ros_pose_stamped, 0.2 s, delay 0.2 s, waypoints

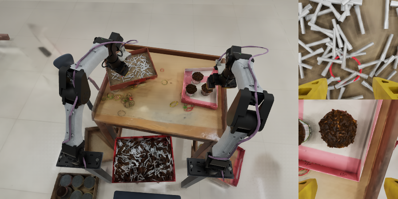R 374 -353 141, 19 2 -98, 9 -100 0, 72. L 463 168 117, 21 -12 -97, -50 -87 0, 48. Camera -177 -38 881, 52 4 -85, 7 -100 0
right_pose: {position: {x: 0.3737, y: -0.3534, z: 0.1412}, orientation: {x: -0.994, y: -0.045, z: -0.096, w: 0.004}}
right_gripper: {position: 0.0716}
left_pose: {position: {x: 0.4633, y: 0.1679, z: 0.1172}, orientation: {x: 0.959, y: -0.256, z: 0.121, w: 0.032}}
left_gripper: {position: 0.0476}

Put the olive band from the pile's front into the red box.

right_pose: {position: {x: 0.3733, y: -0.3534, z: 0.1406}, orientation: {x: -0.994, y: -0.046, z: -0.097, w: 0.002}}
right_gripper: {position: 0.0724}
left_pose: {position: {x: 0.3635, y: 0.1613, z: 0.1372}, orientation: {x: 0.939, y: -0.332, z: 0.088, w: 0.028}}
left_gripper: {position: 0.0480}
